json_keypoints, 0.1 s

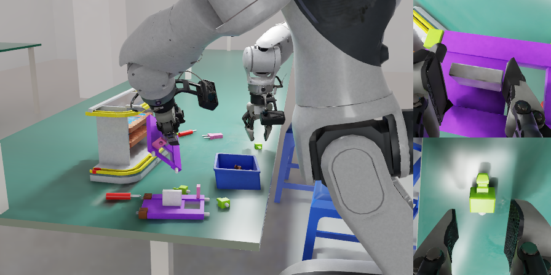R 178 -219 34, 0 0 -100, 92 38 0, 41. L 323 160 146, 2 -65 -76, -35 71 -61, 44. Camera -28 1159 452, 25 -92 -29, -97 -26 0
{"right": {"points": [177.6, -219.5, 154.0, 149.6, -231.1, 34.0, 205.8, -207.9, 34.0]}, "left": {"points": [320.8, 237.4, 237.3, 311.3, 182.5, 126.2, 334.0, 136.8, 165.6]}}

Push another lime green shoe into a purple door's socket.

{"right": {"points": [177.5, -219.5, 148.1, 148.8, -231.1, 28.0, 206.5, -207.9, 28.1]}, "left": {"points": [320.8, 237.3, 237.3, 319.1, 166.6, 139.9, 326.1, 152.4, 152.1]}}
